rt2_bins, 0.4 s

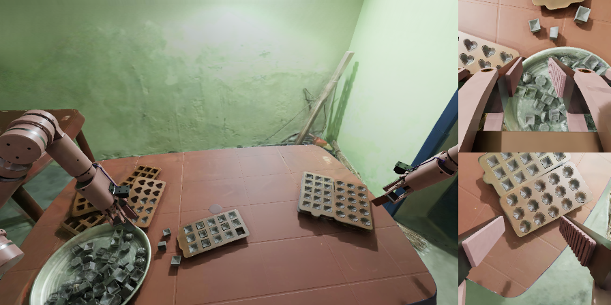R 500 -442 140, 32 26 -91, 64 -77 1, 69. L 442 281 104, 7 -25 -97, -96 -27 0, 34. Base. Camera 53 2 618, 81 0 -58, 0 -100 0

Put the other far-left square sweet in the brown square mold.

0 128 128 128 128 128 128 39 115 202 127 128 128 119 145 128 128 128
